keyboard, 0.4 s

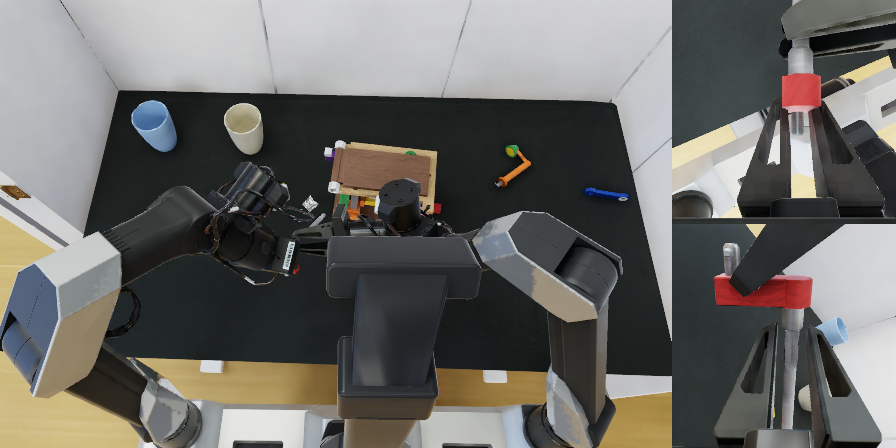R -65 749 287, -98 21 4, -14 -77 63, 21. L -84 744 246, 39 92 7, 90 -36 -26, 15. Camera 968, -1 92 39, 100 1 0

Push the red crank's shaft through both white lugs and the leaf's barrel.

R> d16 r5 L> x15
